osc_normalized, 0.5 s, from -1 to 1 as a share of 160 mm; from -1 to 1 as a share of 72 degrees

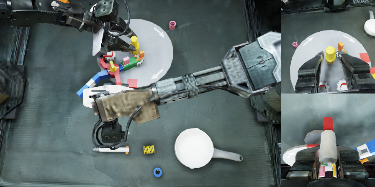R -28 46 125, 47 -1 -88, 4 100 0, 12. L 102 8 165, -4 -85 -53, -100 5 0, 30. Camera -263 -23 776, 33 1 -95, 2 -100 0

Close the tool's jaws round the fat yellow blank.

[0.000, 0.000, -0.002, 0.000, 0.000, 0.000, 1.00, 0.047, 0.259, 0.257, 0.018, 0.111, 0.074, 0.08]
